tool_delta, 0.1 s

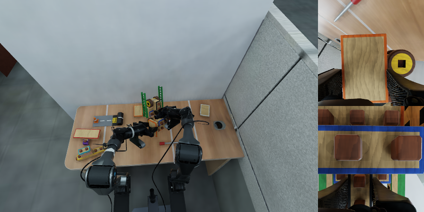R -2 856 535, -66 60 45, -72 -32 -62, 31. L -36 876 443, 71 51 48, -69 39 61, 63. Camera 1026, 0 83 56, 100 0 0

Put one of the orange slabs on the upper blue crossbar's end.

R500500500500500500469 L498500503500500499460
